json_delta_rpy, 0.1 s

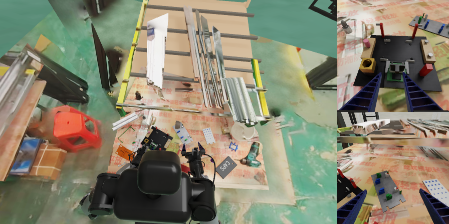R 338 -221 138, 95 14 -26, 15 -99 -1, 103. L 317 87 56, 78 -35 -52, -40 -91 1, 43. Camera 10 -49 1379, 42 1 -91, 5 -100 1

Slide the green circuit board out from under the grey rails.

{"left": {"position": {"x": -2.2, "y": 0.8, "z": 0.7}, "rotation": {"roll": 2.1, "pitch": 4.9, "yaw": 0.1}, "grip": 0.43}}
